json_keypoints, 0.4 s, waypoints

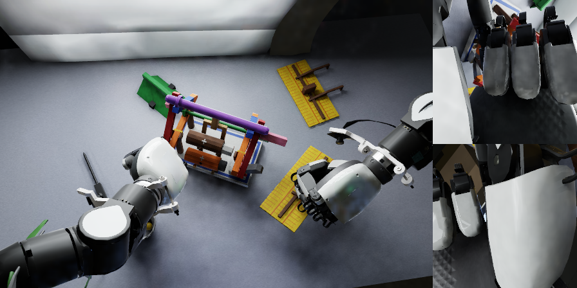R 358 -136 92, 23 32 -92, 71 -70 -6, 11, tips 23 91 78, 27 57 83, 23 74 8, 40 72 -2, 58 70 -13. L 362 177 105, -10 20 -97, 83 -52 -19, 20, tips 34 -95 69, 36 -54 75, 15 -76 6, 30 -74 -6, 46 -72 -18. Camera 166 40 744, 40 -2 -92, -6 -100 0
{"right": {"points": [329.8, -174.5, 201.9, 346.9, -125.6, 92.5, 369.0, -147.2, 90.7], "thumb": [23.0, 91.4, 78.3], "index": [27.3, 57.5, 83.2], "middle": [23.1, 74.4, 8.0], "ring": [40.5, 72.0, -2.3], "little": [57.7, 69.7, -13.0]}, "left": {"points": [373.6, 152.7, 221.6, 378.3, 166.5, 100.8, 345.0, 187.2, 108.5], "thumb": [34.4, -95.4, 68.8], "index": [35.8, -54.1, 75.0], "middle": [15.0, -75.9, 5.8], "ring": [30.1, -74.2, -5.6], "little": [45.5, -72.4, -17.9]}}

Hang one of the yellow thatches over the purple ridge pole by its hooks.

{"right": {"points": [317.6, -163.8, 266.4, 331.5, -127.6, 152.4, 344.4, -142.9, 150.9]}, "left": {"points": [376.0, 168.0, 229.9, 384.2, 179.2, 108.5, 344.7, 202.3, 116.9], "thumb": [34.4, -94.7, 68.7], "index": [35.7, -54.9, 74.7], "middle": [14.9, -75.9, 5.7]}}
